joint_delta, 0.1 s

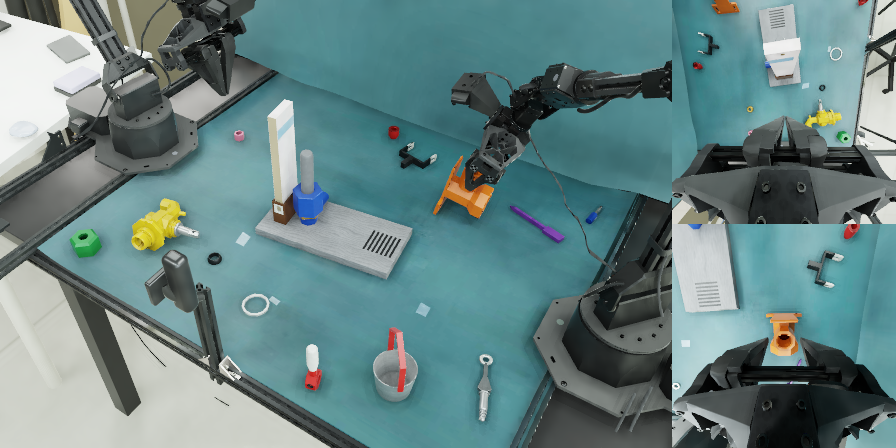R joints -40 -2 37 28 40 -63, 188 -160 92, -3 42 -91, 100 7 0, 55. L joints -6 -34 31 2 73 -6, -19 220 244, 0 -34 -94, -100 0 0, 0. Camera -682 -439 796, 61 40 -69, 55 -84 0

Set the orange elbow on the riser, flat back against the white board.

R501506499503497497499 L500501500500500500500
